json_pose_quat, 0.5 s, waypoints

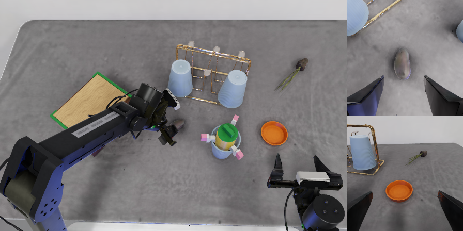R 240 -311 120, 96 -3 -27, -4 -100 -2, 94. L 364 40 63, 29 -41 -87, -82 -58 0, 58. Camera 1 -6 864, 44 3 -90, 2 -100 -3
{"right": {"position": [0.240, -0.311, 0.120], "rotation": [0.003, 0.796, -0.021, 0.604], "gripper": 0.094}, "left": {"position": [0.364, 0.040, 0.063], "rotation": [0.119, 0.858, -0.443, 0.230], "gripper": 0.058}}

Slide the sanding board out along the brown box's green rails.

{"left": {"position": [0.383, 0.017, 0.021], "rotation": [0.112, 0.874, -0.413, 0.231], "gripper": 0.056}}
